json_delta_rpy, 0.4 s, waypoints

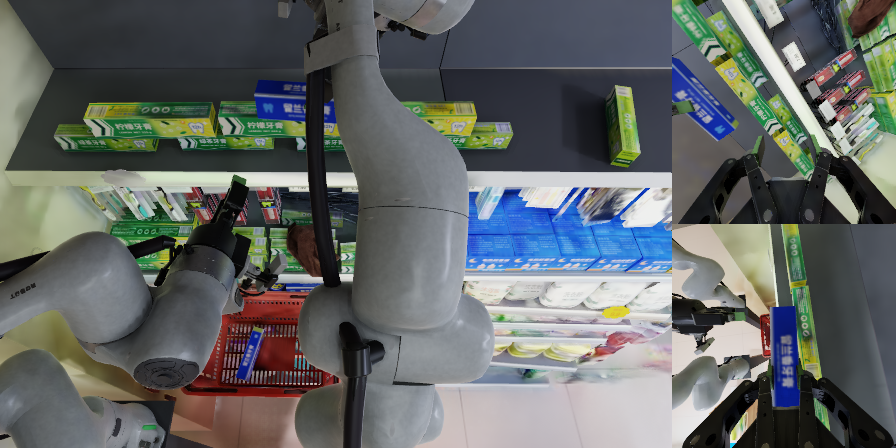R 445 -185 668, -4 47 -88, 99 -8 -9, 35. L 328 -40 546, 95 -4 -32, -25 52 -81, 73. Camera -105 -222 1175, 51 0 -86, 0 -100 0

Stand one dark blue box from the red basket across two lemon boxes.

{"right": {"position": {"x": 50.2, "y": -48.5, "z": -10.8}, "rotation": {"roll": -0.4, "pitch": -4.9, "yaw": 5.0}, "grip": 0.00}, "left": {"position": {"x": 6.6, "y": -11.0, "z": -140.7}, "rotation": {"roll": 32.7, "pitch": 8.1, "yaw": -12.4}}}
